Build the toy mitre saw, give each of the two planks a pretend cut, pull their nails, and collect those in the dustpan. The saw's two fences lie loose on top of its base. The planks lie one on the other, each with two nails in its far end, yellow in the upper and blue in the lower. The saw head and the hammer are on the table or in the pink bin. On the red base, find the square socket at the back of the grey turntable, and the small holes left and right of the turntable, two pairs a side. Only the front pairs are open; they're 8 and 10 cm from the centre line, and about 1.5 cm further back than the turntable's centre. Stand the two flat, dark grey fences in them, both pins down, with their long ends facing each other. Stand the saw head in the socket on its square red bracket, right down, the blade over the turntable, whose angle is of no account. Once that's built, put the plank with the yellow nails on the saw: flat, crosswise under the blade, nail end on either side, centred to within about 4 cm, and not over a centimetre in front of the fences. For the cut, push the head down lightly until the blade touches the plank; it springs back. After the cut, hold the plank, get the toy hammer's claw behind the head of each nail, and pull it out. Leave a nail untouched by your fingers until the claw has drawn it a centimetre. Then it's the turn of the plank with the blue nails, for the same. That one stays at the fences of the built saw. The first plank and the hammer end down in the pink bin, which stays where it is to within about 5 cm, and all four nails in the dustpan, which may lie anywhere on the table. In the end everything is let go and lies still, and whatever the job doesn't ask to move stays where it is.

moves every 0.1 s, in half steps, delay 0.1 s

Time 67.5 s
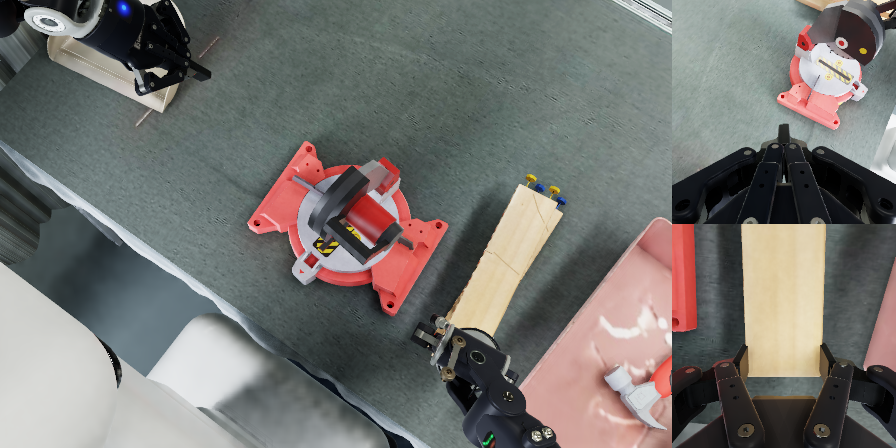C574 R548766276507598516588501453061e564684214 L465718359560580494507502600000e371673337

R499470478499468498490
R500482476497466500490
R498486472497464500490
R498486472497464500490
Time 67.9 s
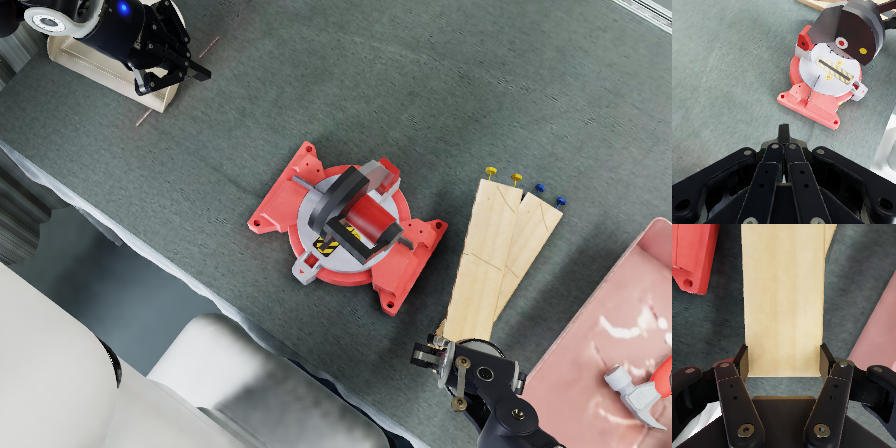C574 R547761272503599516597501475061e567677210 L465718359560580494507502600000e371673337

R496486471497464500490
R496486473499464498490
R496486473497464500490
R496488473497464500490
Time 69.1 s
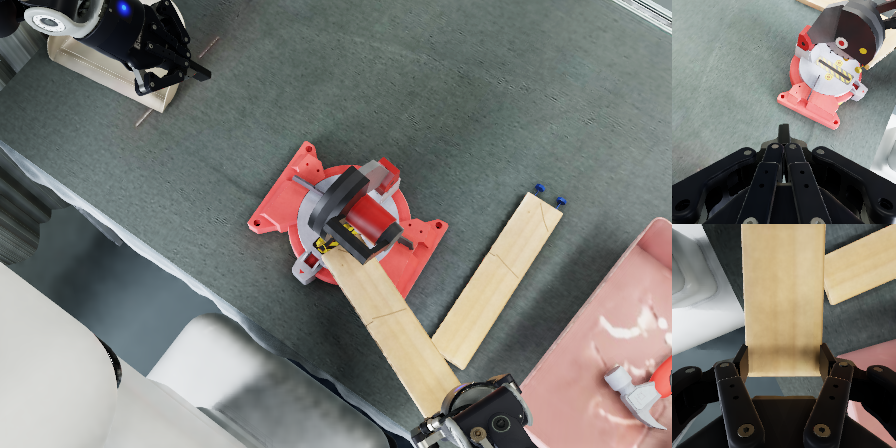C574 R543755257493599508584502554061e568667202 L465718359560580494507502600000e371673337

R483514566504474502490
R484514570504480502490
R485516572504480502490
R491508546504488502490e495520535
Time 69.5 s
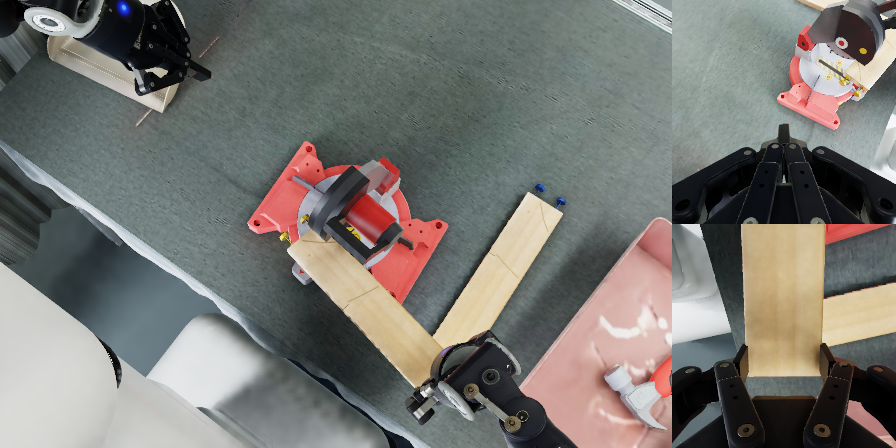C574 R539758270489599508573502568061e568670213 L465718359560580494507502600000e371673337

R491508543503490500490e491520533
R488518555501484502490
R481518570504480502490
R488510545503490500490
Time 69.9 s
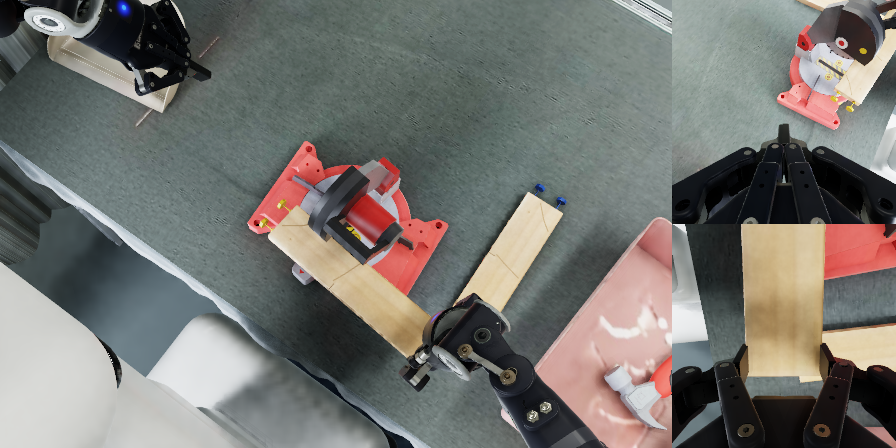C574 R537761280487599509566502575061e567674223 L465718359560580494507502600000e371673337

R489508544501490502490
R492512552502488503490
R488510552504490502490
R492508540503492500490
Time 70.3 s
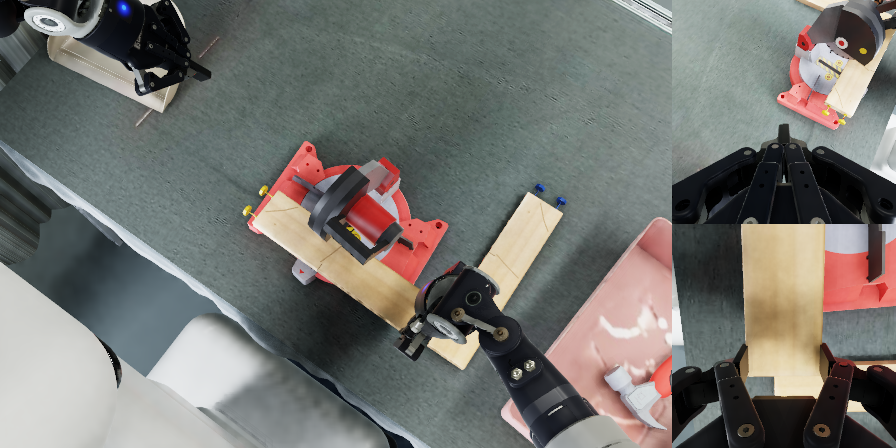C574 R535764290484598509560502580061e564677233 L465718359560580494507502600000e371673337

R494504526502494499490
R496504522502496499490
R496504522
R495504521501496502490
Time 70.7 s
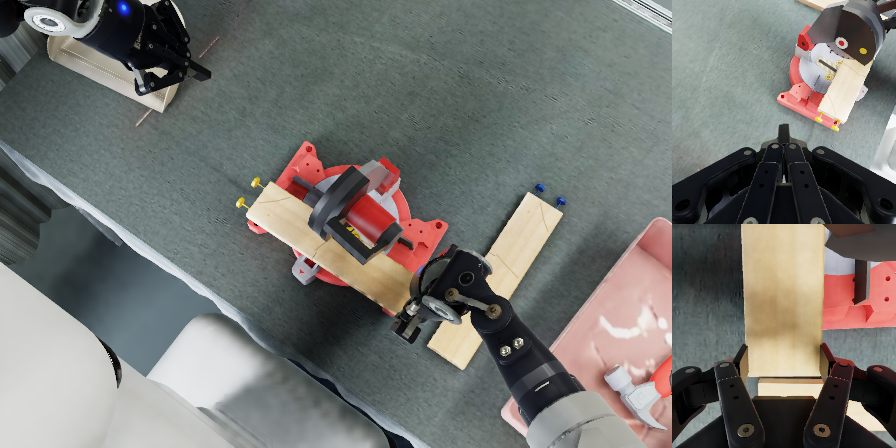C574 R533765296484598509557502582061e561678238 L465718359560580494507502600000e371673337

R495502518e493490525
R499502516e495488523
R502500516500496497490
R498502514
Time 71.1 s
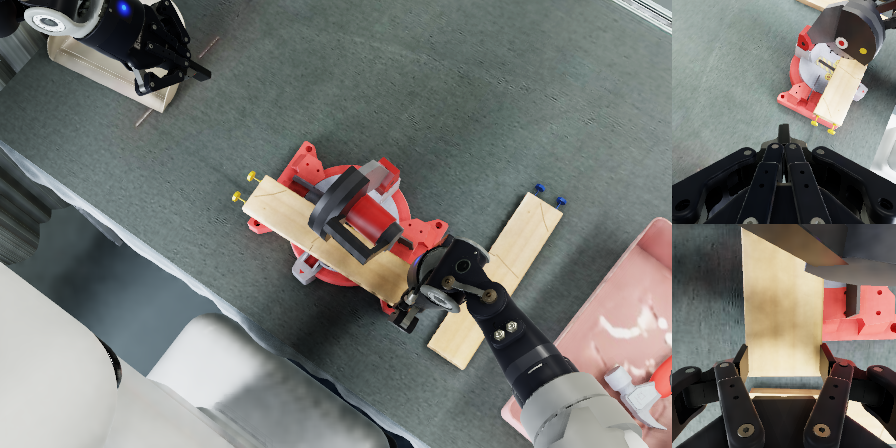C574 R533766299483598509555502583061e560677242 L465718359560580494507502600000e371673337

R498502514
R499502508
hold
hold
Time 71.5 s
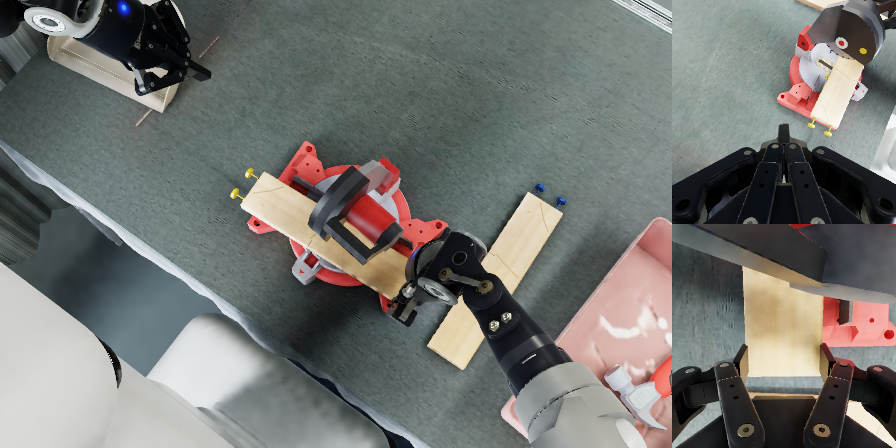C574 R532767301484598509554502584061e559678244 L465718359560580494507502600000e371673337

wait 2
R505502507
R508506511503498500490
R505506511
R505508507
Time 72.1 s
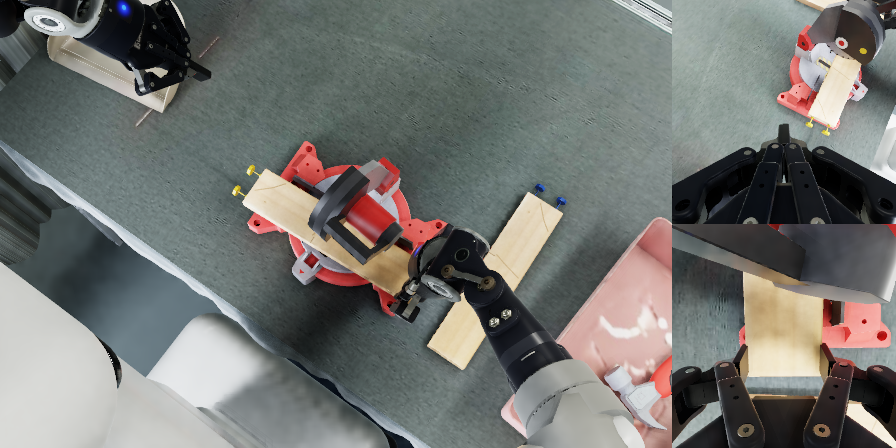C574 R533767303483598510554500584061e558678245 L465718359560580494507502600000e371673337

R503508508502500499490
R503506505e498488511
R502506503e498486514
R509504509
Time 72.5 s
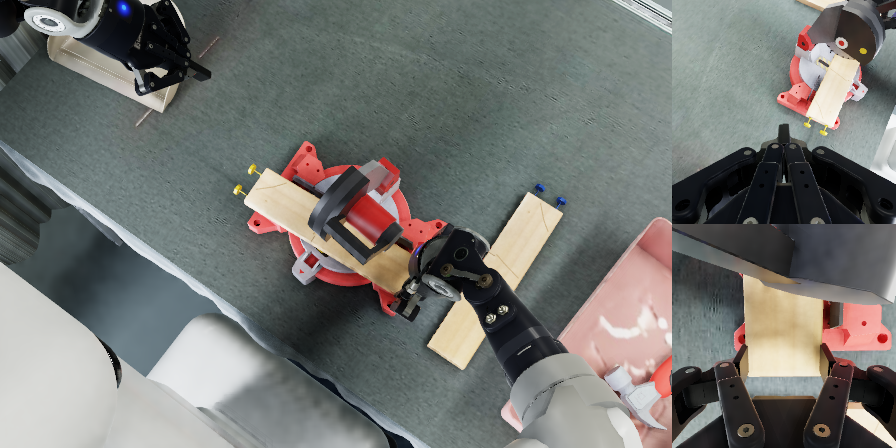C574 R534769303483598510554500584061e557678246 L465718359560580494507502600000e371673337

R505504507503500500514
R501502502503500500510
R500500497500500500507
hold
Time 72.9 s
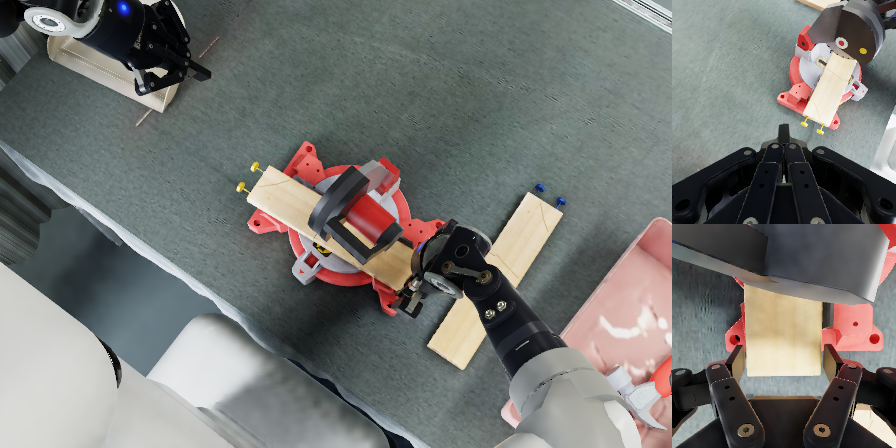C574 R534769305484598512553499584070e557677247 L465718359560580494507502600000e372673338

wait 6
R503482498 L526500484
R508464494 L551502471
R510472500 L539502475
R517474496500502497500 L537502476
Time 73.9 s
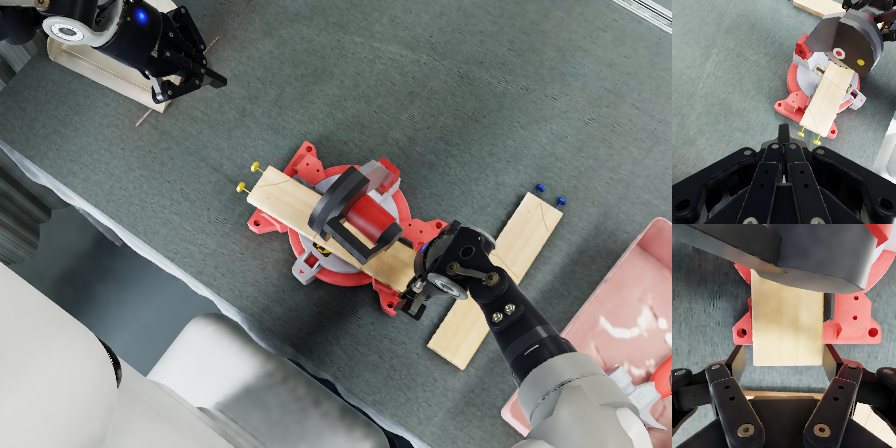C574 R535766304483598511553499584070e559675246 L471718356560579494507502600000e376675339

R525468487499504496500 L551502471
R532462490501504494500e517460483 L561502462
R540464484503506493494e518458480 L560504463
R553466478503508490494 L560504463
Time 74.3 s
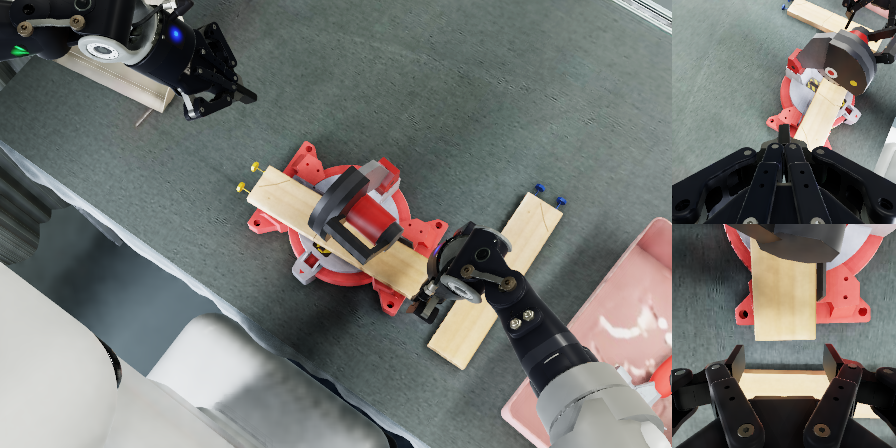C574 R540759301486598511555498583069e562669242 L482719351560580494507502600000e383678341

R558466474501508492500 L561502462
R558468474501508492495 L562502463
R562472473500510490495 L564502462
R562474471500510490500 L562504463
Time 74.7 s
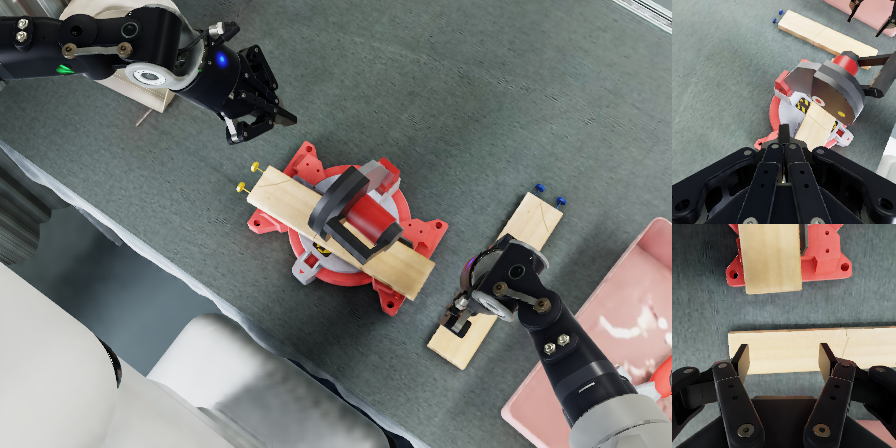C574 R552753295493599513560494580062e566663235 L495719343560579494507502600000e394682342

R537482483501506494500 L535502477e537520496
R539486482503506493494 L534502479e537518493
R552482476500506490494 L549506473
R564480469500510490500e508472470 L562504463
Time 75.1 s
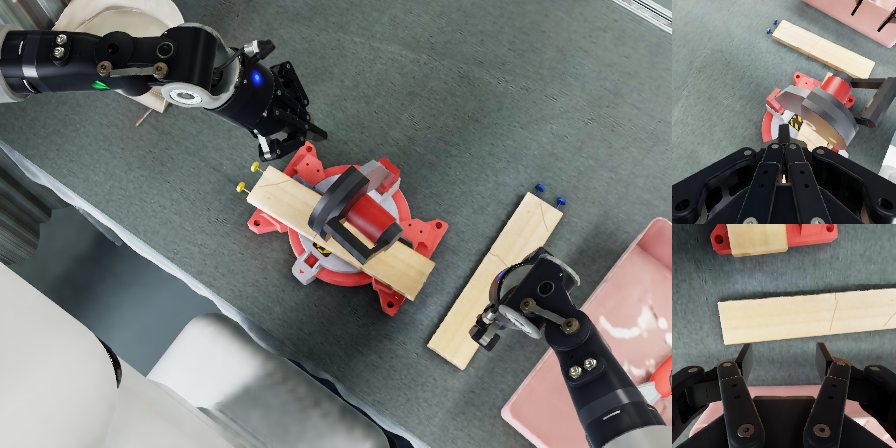C574 R561749290500599513564490577056e568660229 L504720338560580494507502600000e404685342

R539486482501506494500e504476485 L537502479
R543488482501506492494 L525506483
R554486476502508489494 L529512482
R566484468502510489500 L535512473
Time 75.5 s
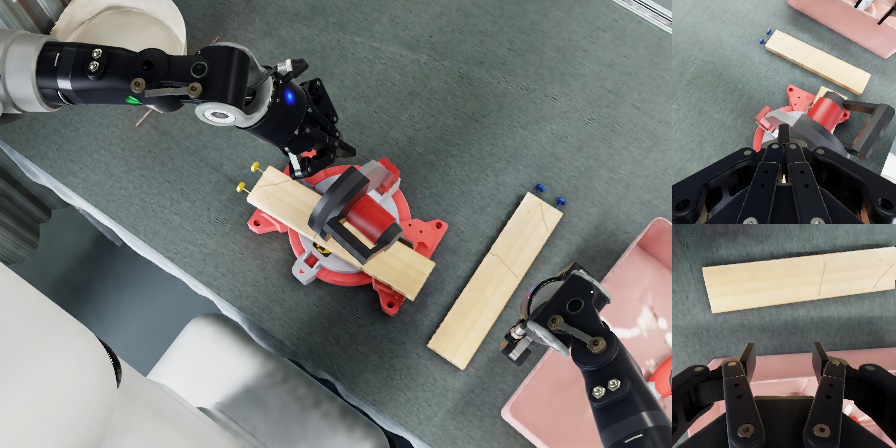C574 R571746285506599513567486573051e569656224 L512721333560579494507502600000e412687340

R565496471500510490500 L519514479
R566510468500510490500 L505518482
R554514472501508492500 L498520484
R549530473500508493500 L493518480
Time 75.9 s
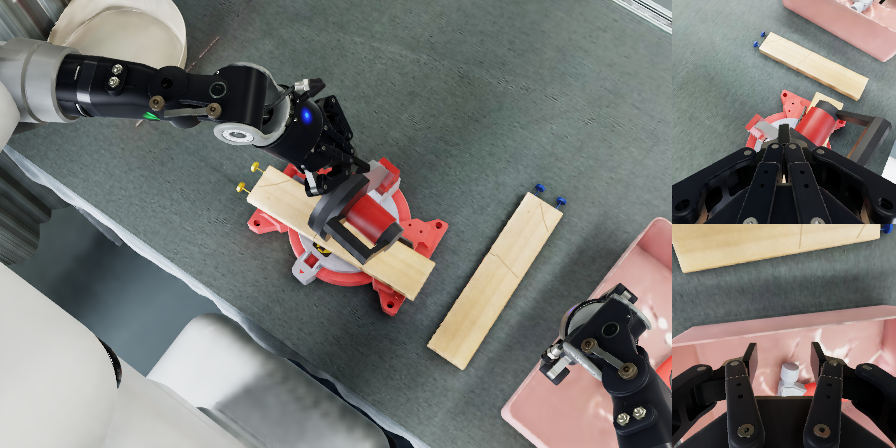C574 R584746279514598514570480569049e570656219 L516724329560580494507502600000e416689339

R549544475500508493500 L487518482
R545550473500508493500 L483518483
R543550477500508493500e498520514 L480522482
R541552478500506493500e497522520 L480526482
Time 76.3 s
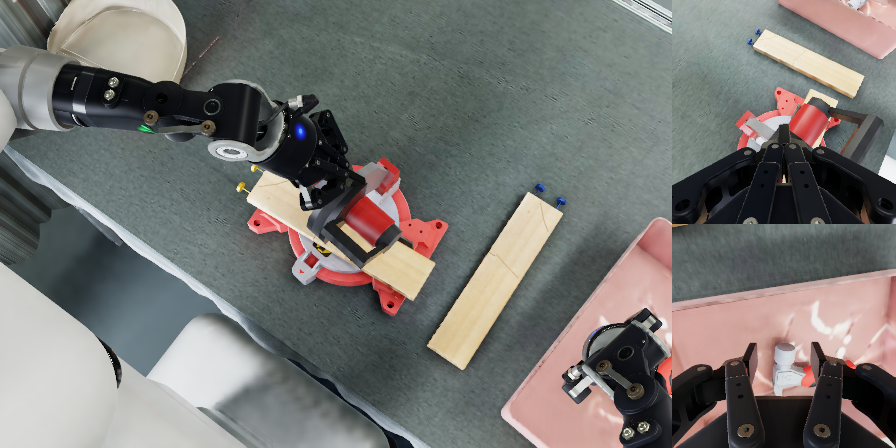C574 R595754274520597513573476564049e570660218 L514726326561579494507502600000e415691338

R538546481498504494500 L480526482
R521530485 L485520489
R517524490499502496500 L486520490
R521526492501504494500 L486520490
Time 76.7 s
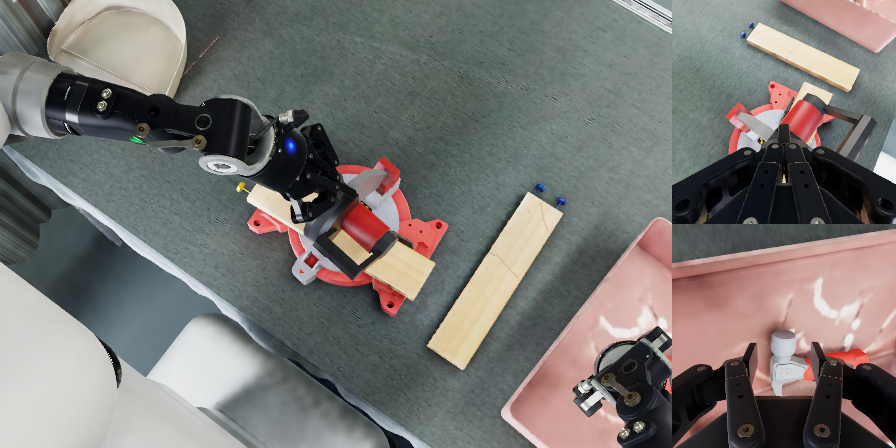C574 R601762270524596512574474562049e569664221 L511729323561579494508502600000e412693338

R517526490 L486522490
R513520494 L487520492
R509514496 L491516494
R503506498 L491516494
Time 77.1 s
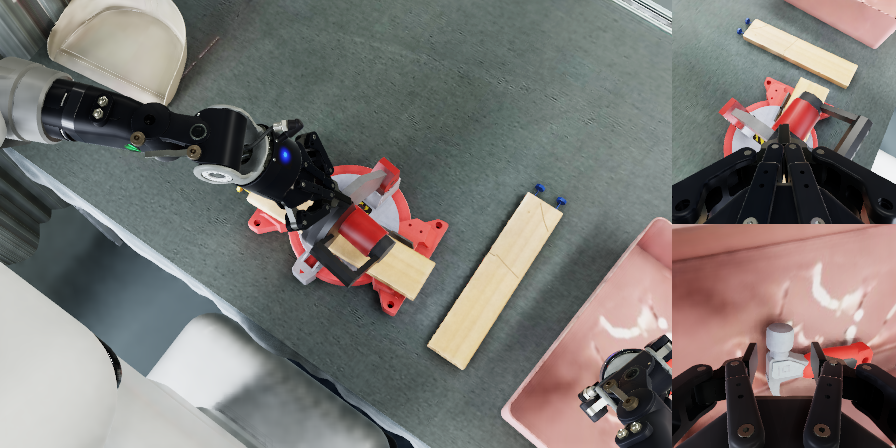C574 R605766269526596512574472561049e568667222 L510731321561579493508502600000e411694337

L489518495
L489520495
L489518495
L490518497
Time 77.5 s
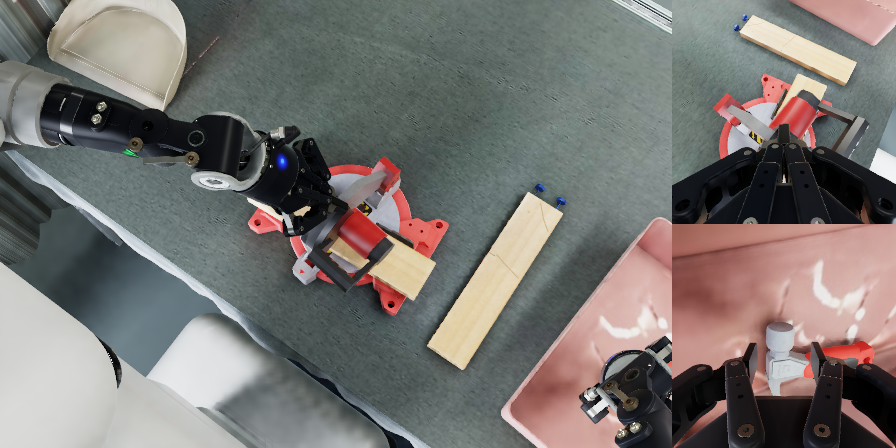C574 R605766268526596512574472561049e568667222 L509733320561579493508502600000e410695337

L490520497
L492516499
L493512500
L493512500
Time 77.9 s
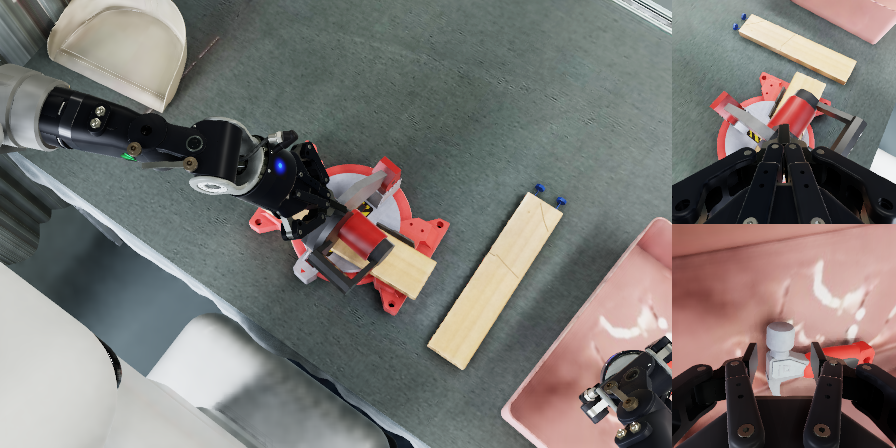C574 R605767268526596512574472561049e568667222 L509734319562578494508502600000e410696336

L493512500
L493512500
L493512500
L493512500
L493512500
L493512500
L493512500
L493512500
L493512500
L493512500
L493512500
L492514499
L492516499
L492516499
L490516500
L490516500
L490516500
L490516500
L490516500
L490516500
L490516500
L490516500
L490516500
L490516500
L490516500
L490516500
R501510502 L497504507
R504520502 L505492514
R506528501 L514478524
R507530500 L522468531
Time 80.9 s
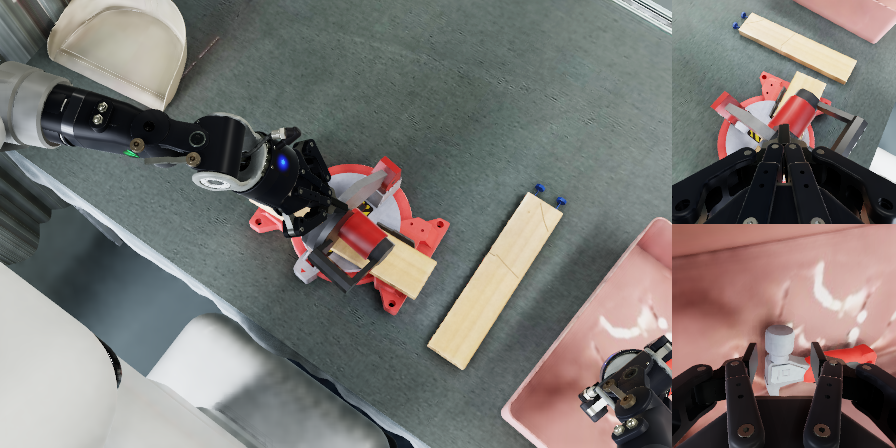C574 R606769269526596512574472561049e568669224 L509733321560579493508503600000e411695337

R506532501 L525466532
R506530501 L525470529
R503520500 L518480519
R502514499 L513484515
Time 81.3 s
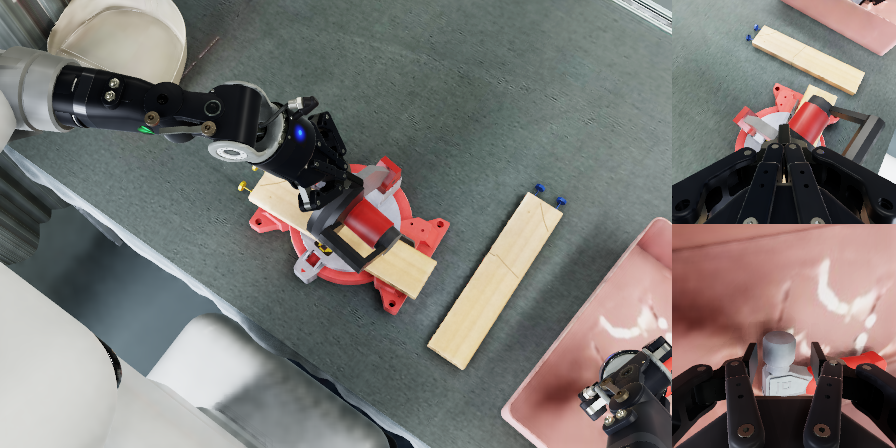C574 R607775270526596512574472561049e566674227 L514727327560579494507502600000e415691338

R502512499 L512484514
R500512500 L511484512
R500508500 L510486510
R500504500 L506492505
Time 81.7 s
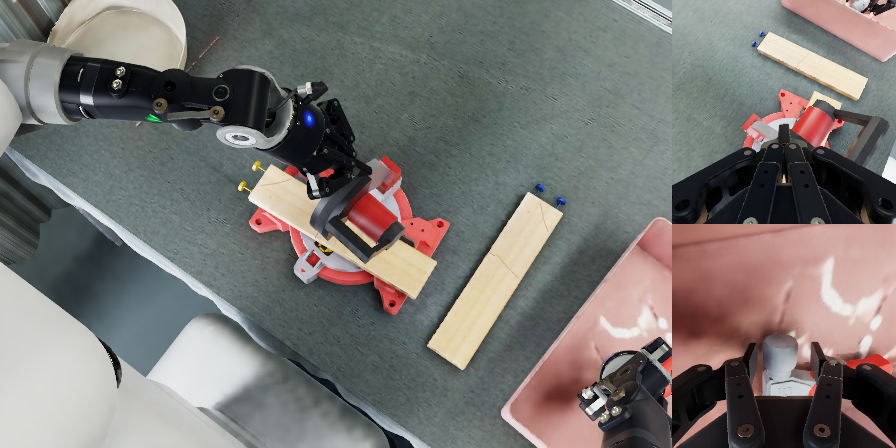C574 R608777270526596512574472561049e565676228 L517724329560580494507502600000e417689339

L504492502
L502490503
L503488505
L503488505
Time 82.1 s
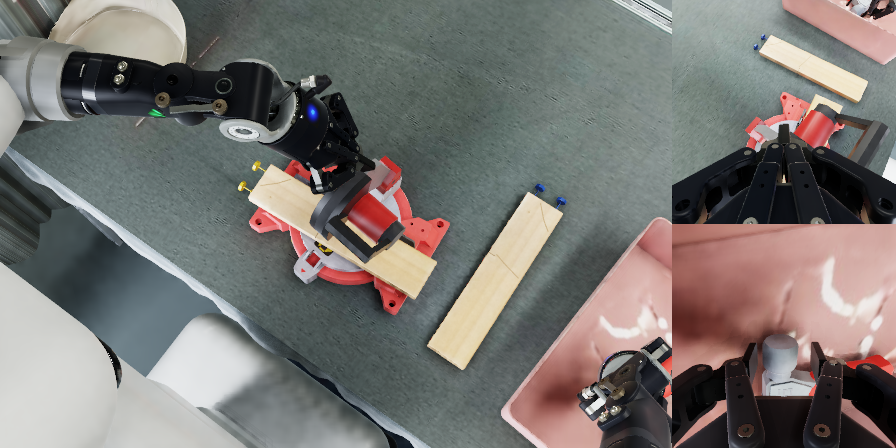C574 R608777270526596512574472561049e565677229 L517722330560580494507502600000e418688339

L503488505
L502492503
R500502500500500500460
R500500500500500500460
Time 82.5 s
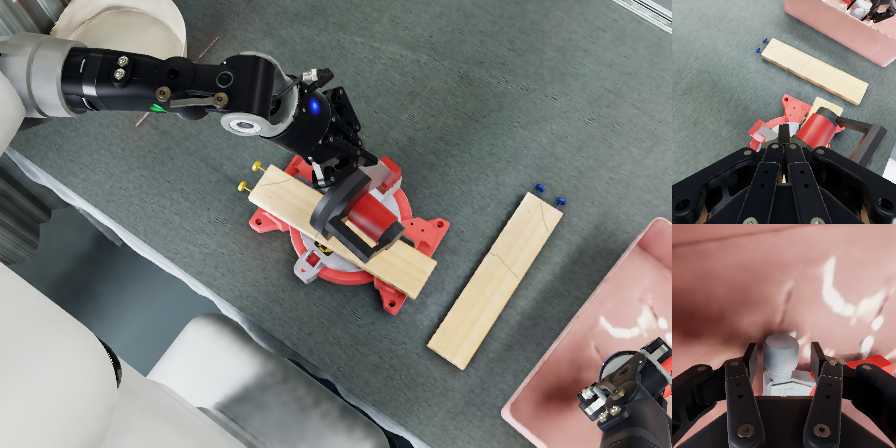C574 R608777270526596512574472561042e565677229 L518720331560580494507502600000e419687340

R500500500499500498465
R500500500500500497470
R498500501502500499470
R500500500501500502470
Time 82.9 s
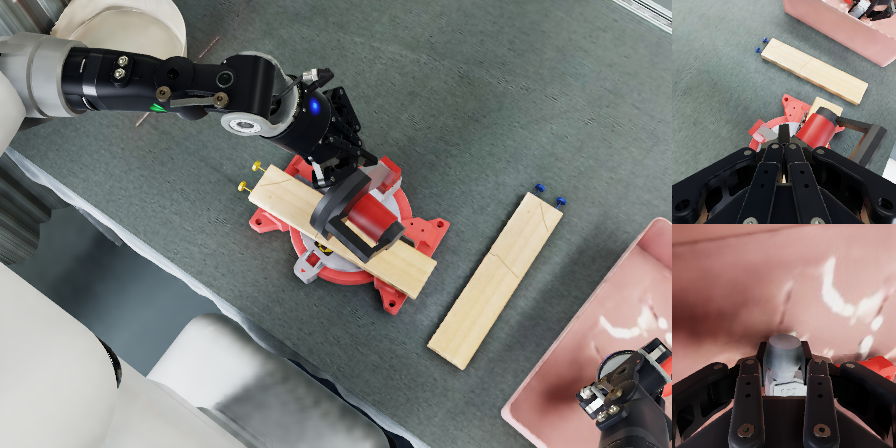C574 R608777270527595512574471561031e565677229 L518720331560580494507502600000e419687340

hold
hold
hold
hold
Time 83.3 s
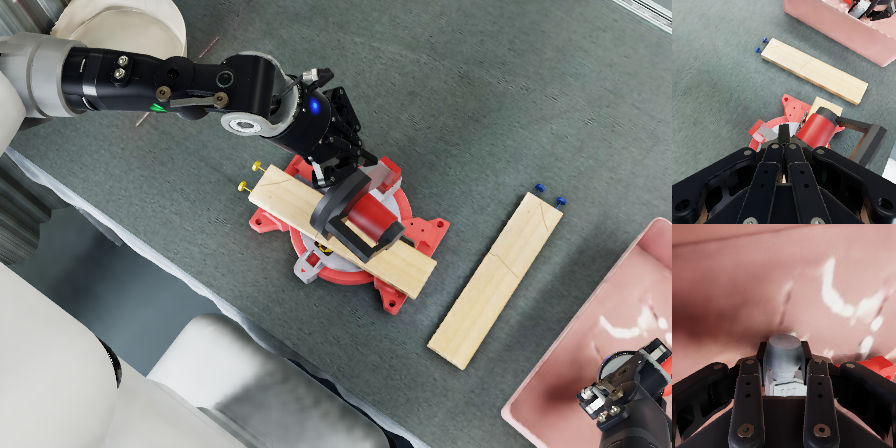C574 R608777270526596512574472561031e565676228 L518720331560580494507502600000e419687340

R499482498 L498498501508510501514
R499464498 L497498500516518501506
R493444507500496497490 L495496503520524501500
R480436514501492494490 L493496505522528499500
R469438522503486490490 L496496508522524499506
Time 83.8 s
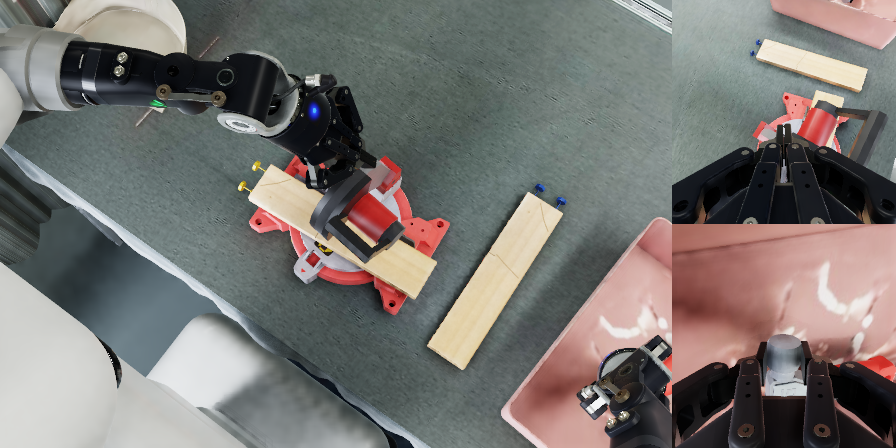C574 R605770270527596512572472563031e567670225 L517719330559580493523491597003e419684341

R460444526503484490490 L496498505519522499506
R460454523503484493490 L496498505514520500500
R460456523501482492490 L495498506516518501500
R454456525502482489490 L496496505517518500500
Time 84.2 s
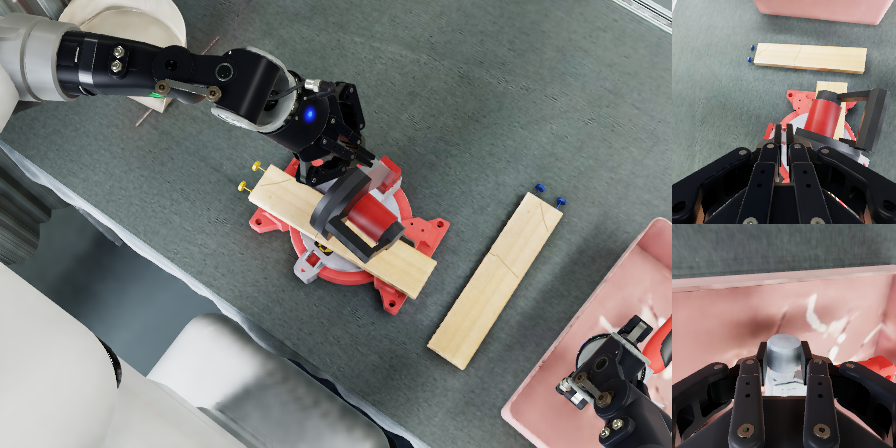C574 R597760275531594516562467571031e569662221 L517719330558581494538479590006e419681342

R449456529503480490490 L497496502516518498500
R470472516501488494490 L497500502509510499500
R470472516503488493490 L496500501510512500507
R456464524501482492490 L496498501516518501507
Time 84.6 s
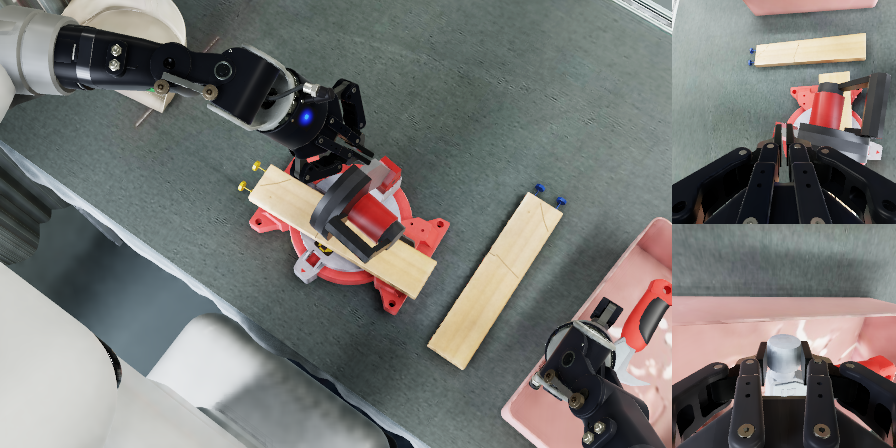C574 R589753279535592520551463578031e569658220 L516718331558581495548471583008e418679343

R448458530500480490490 L497496502516520501500
R469474519503488493490 L498498501509512499500
R463478521503486493490 L498498504509512499500
R451472525500482490490 L494498502514518500500
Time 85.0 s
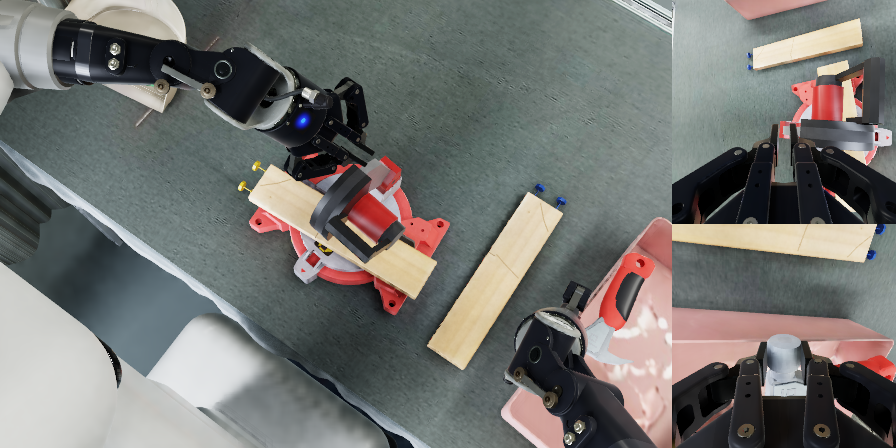C574 R580747283538589525540460583031e569655221 L515718331558582496557463573013e419677343

R443468533503478490490 L495496503514518500500
R443470533502478489490 L495490496510518498513e492462510
R440472533502476489490 L493482493508520494513e489456512
R440474533503476490490e494500526 L493478497510518493507
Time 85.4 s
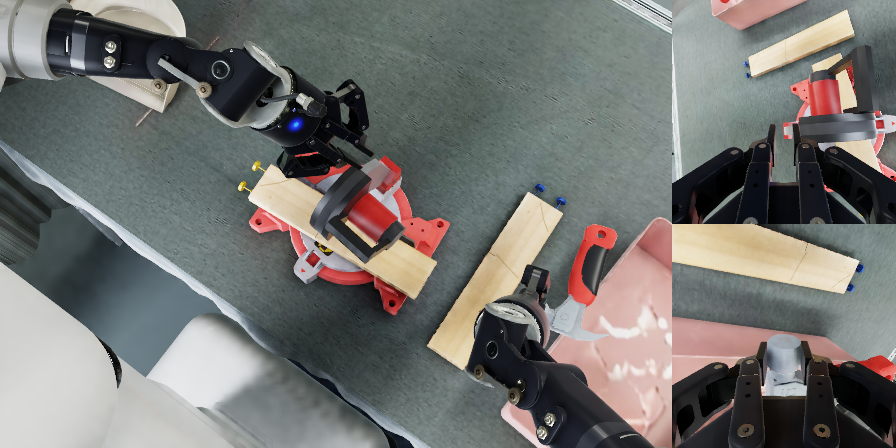C574 R569742288540586531523458588031e568653226 L514716330558581494566457561021e418673344

R441474531502478489490 L491472487501516492517
R437476532500478490490 L489462478494518487516
R439476531500476490490 L492458481494516485510e474460508
R441472531502476489490 L488462486498514490514e479448508
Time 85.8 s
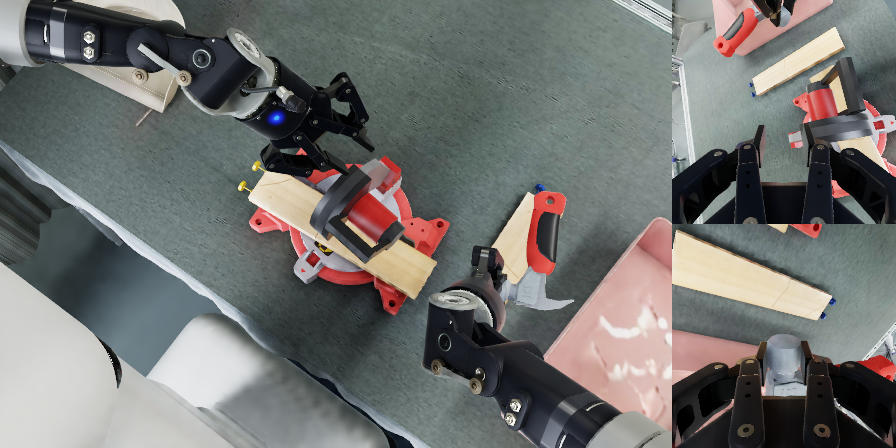C574 R557737295542583538505456590031e567652233 L513709326564576485570452553039e414668346

R439472531502476489490 L485460493503512493512
R439474531502478489490 L485462493503510493507
R440472530502478489490 L485468503509504499505
R439470531502476489490 L483470514515500504500e491440501
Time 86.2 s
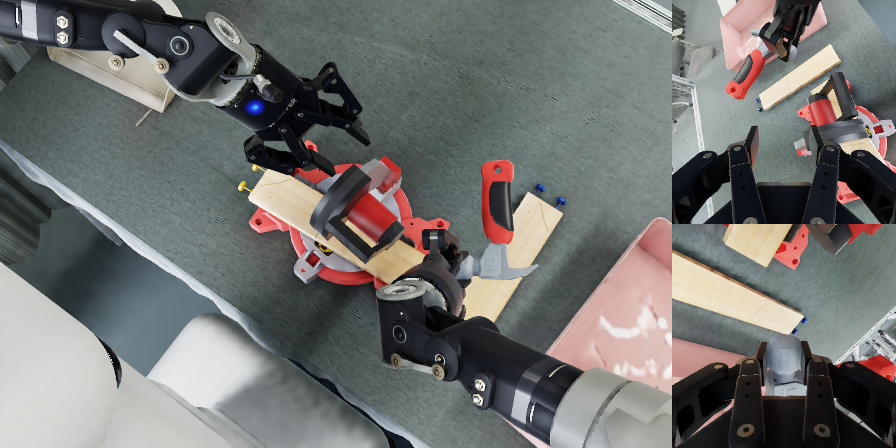C574 R545732301542579545487456589031e563651242 L510701325566573481571448547052e410660347

R440468533502476489490 L483470514516500506500e493430500
R440468530502476489490 L487476519519498506500
R440466530502478489490 L491486519519498506500
R439464531500478490490 L492492516517498507500
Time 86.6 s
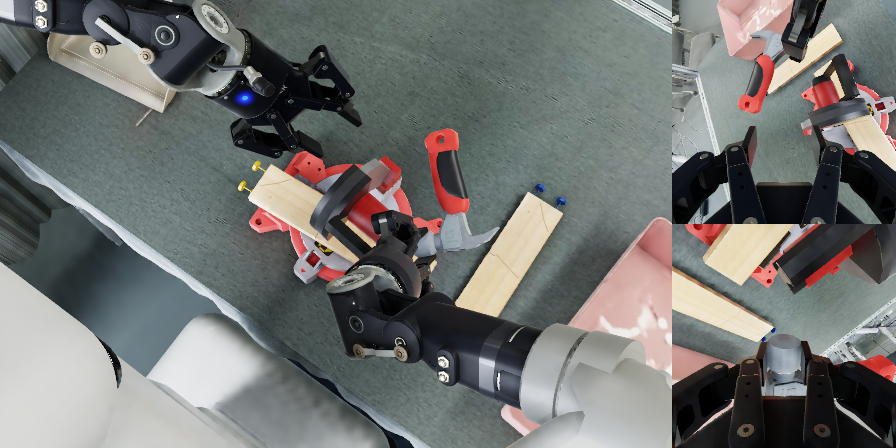C574 R533726307540575552469457585031e558648251 L507696328563577492573445541055e409650347

R440464530502476489490 L499500508512500506500e510458493
R448468527503480490490 L505506504508500504500e514458492
R456474521501484492490 L505504507507498503500
R467478519500486493490 L503506505
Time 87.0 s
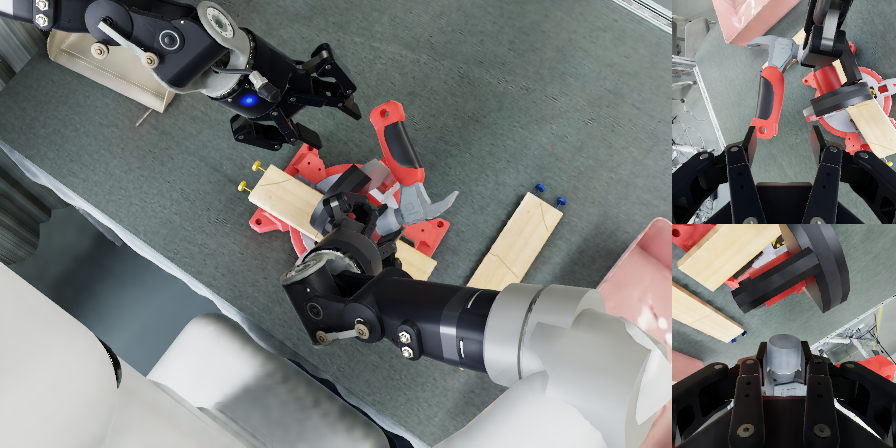C574 R522720312537572558454460579031e551644259 L507696330560580498575445537055e411644346

R481486511502492496490 L502506503
R485486510503494498490 L501504502e505476494
R483488510500494497490 Le505470494
R481488508500494497490e480478514
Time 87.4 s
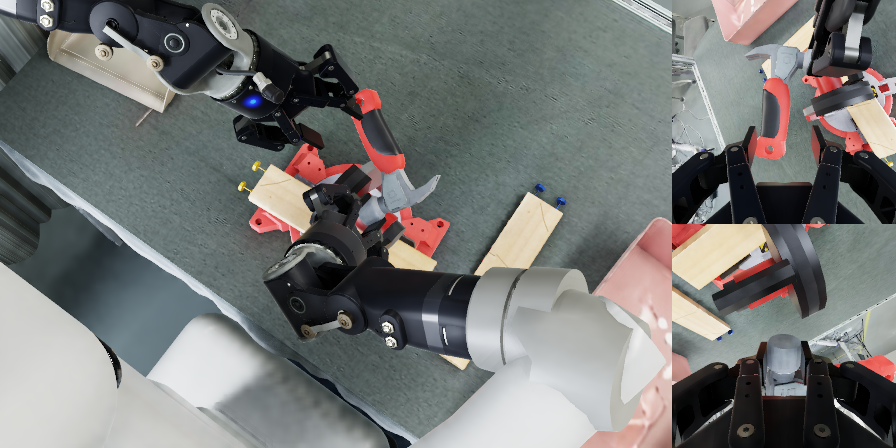C574 R517717315535571560448461576031e548642262 L508697330560580499575445537055e412642345

R486488508502494496490e481478511
R490488507502494496490
R489492505 Le504480495
R489492505500496497490 Le505476494
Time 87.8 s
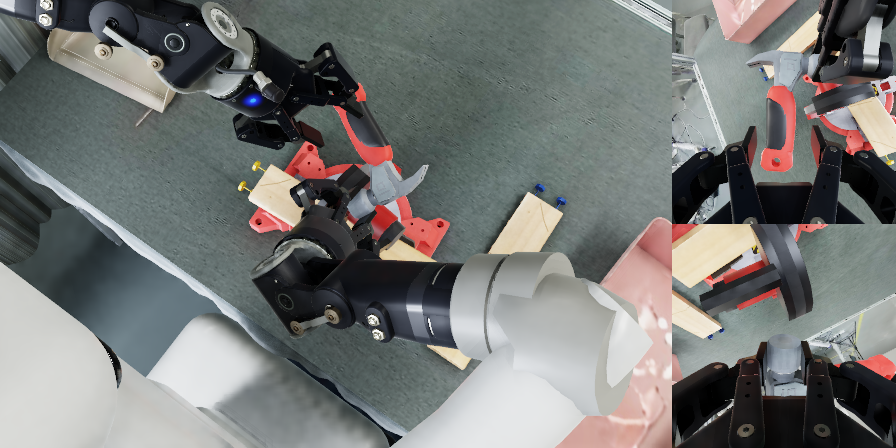C574 R514716316535570562445462574031e545639264 L508697331560580499575445537055e413639345

R489490508
R495492506502498499490
R498494504
Re494488502
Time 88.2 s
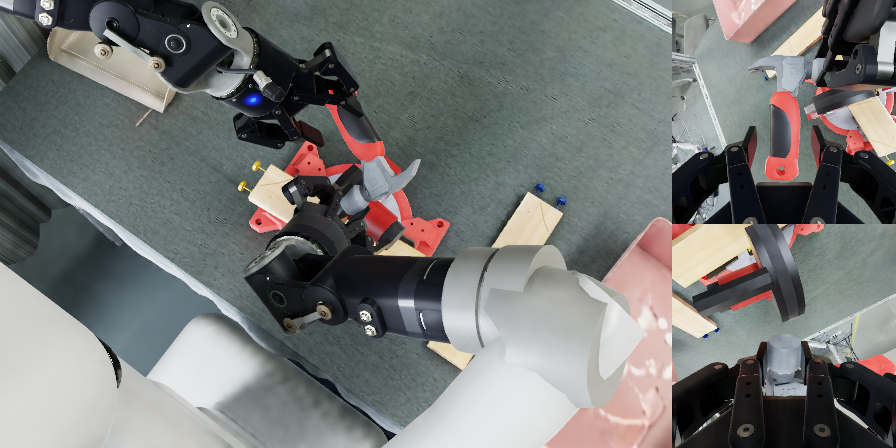C574 R513715317534570563443462573031e544638265 L508697331560580499575445537055e413637344

Re494488502
hold
hold
hold
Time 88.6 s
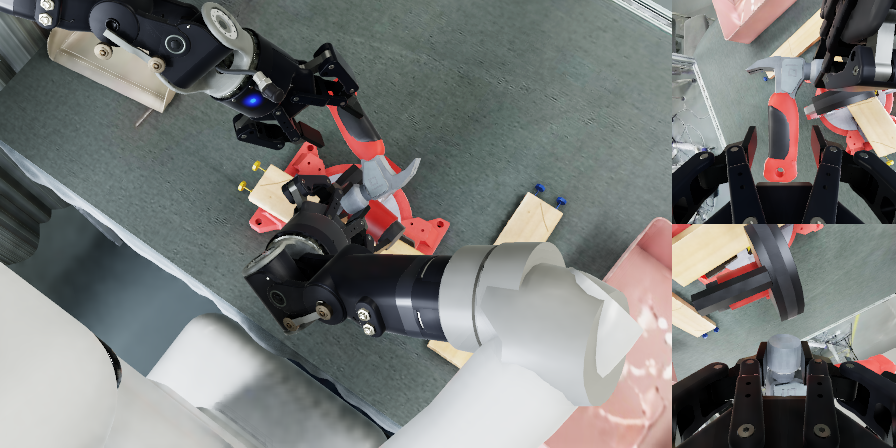C574 R513714317534570563443462573031e543637265 L508697331560580499575445537055e413637344

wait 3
L504508502500500497500
L510516503499502496500
L512526504499502496500
Re500500500 L509516506e507516503
L510516503
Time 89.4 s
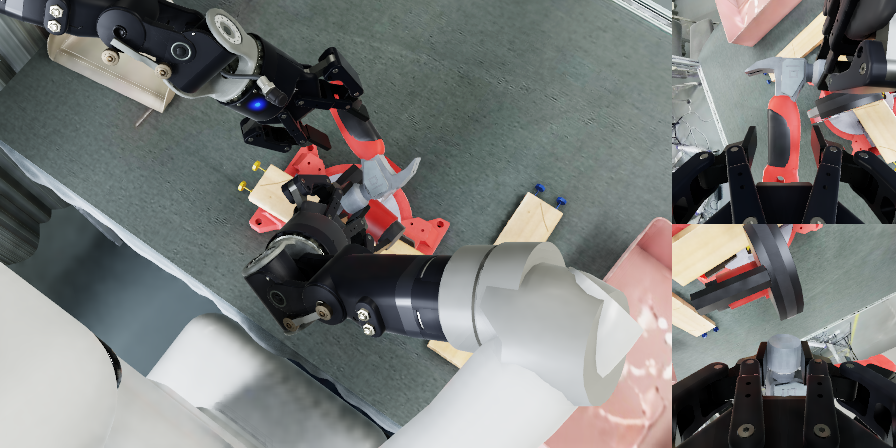C574 R513714317534570563443462573031e543637265 L509700331562578498573443536055e414639344

L510512503
Re500500500 L504506502e501518504
L507508503499500498500
Re500500500 L505508504e501520504
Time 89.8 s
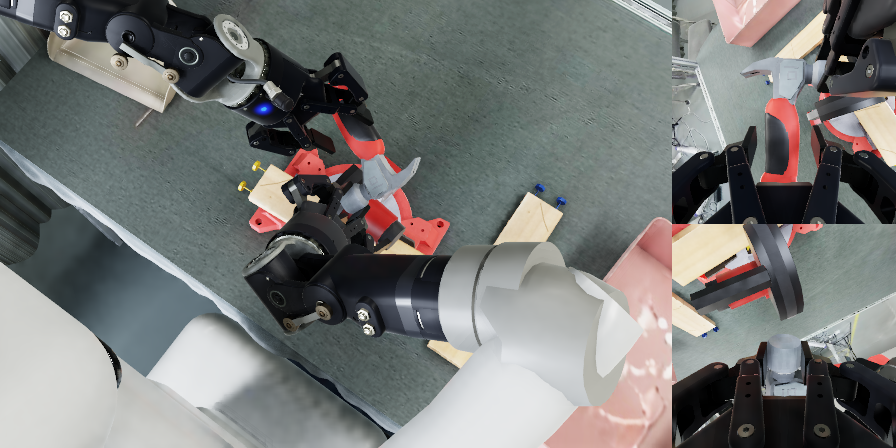C574 R513714317534570563443462573031e543637265 L511702331562578498573443536055e415642345

L507508503
Re500500500 L505506504e502516503
L507508503
Re500500500 L505506504e501518502
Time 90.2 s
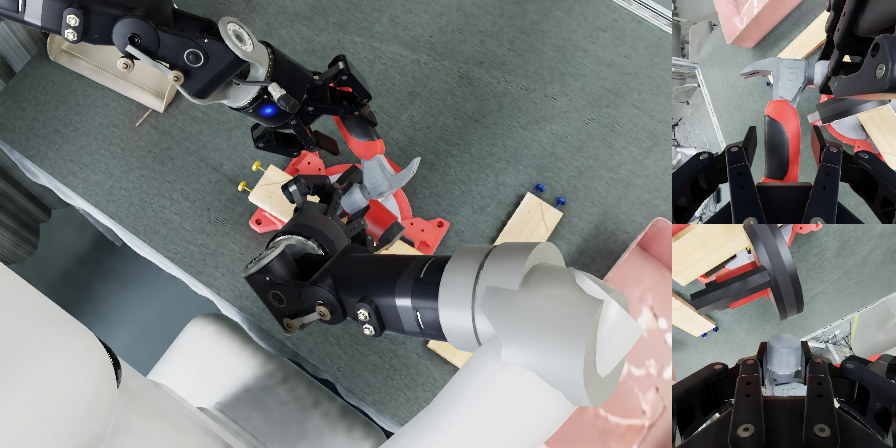C574 R513714317534570563443462573031e543637265 L512704331563578498573442537055e416645345

L505506504
Re500500500 L502504503e501512502
L504506502
Re500500500 L505504504e501514502
